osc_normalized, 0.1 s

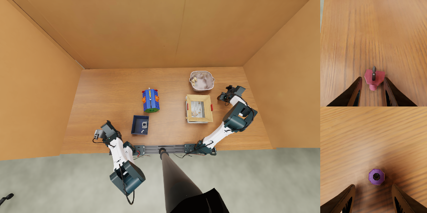R 423 -534 21, 52 -19 -83, -36 -93 -1, 49. L 97 438 49, 1 68 -73, 98 -14 -11, 28. Camera 19 35 896, 35 -1 -94, -2 -100 0

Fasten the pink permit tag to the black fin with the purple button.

[0.011, -0.003, -0.008, 0.000, 0.000, 0.000, -0.07, -0.003, 0.011, -0.017, 0.000, 0.000, 0.000, 0.40]
